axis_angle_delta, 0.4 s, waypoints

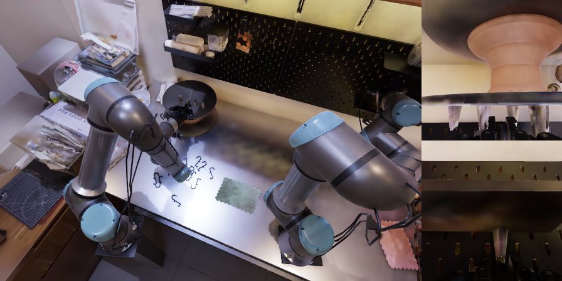R 545 -675 361, 83 -29 -48, 33 94 0, 23. L 605 138 155, 91 -31 -29, 33 95 0, 15. Camera -192 -24 1038, 56 3 -83, 6 -100 0

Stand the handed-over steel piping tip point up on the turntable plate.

right position: 0.1 0.0 -0.6; gripper: 2.1
left position: 0.1 0.0 -1.1; gripper: 0.3
